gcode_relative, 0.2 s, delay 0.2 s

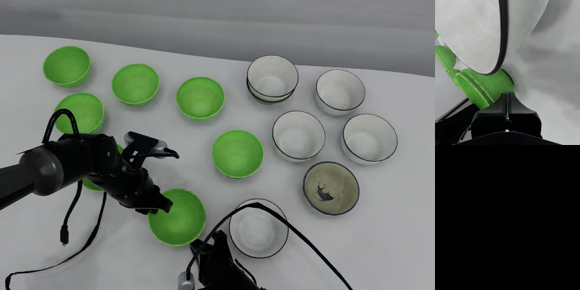R 256 40 46, 55 60 -58, -71 -3 -70, 0. L 320 137 78, -5 -25 -97, 30 92 -25, 13. Camera 163 -7 751, 40 4 -91, 11 -99 0

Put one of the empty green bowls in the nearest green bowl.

T2 G91 G1 X17.4 Y-5.4 Z15.3 A-0.1 B-1.0 C0.6 S28.0
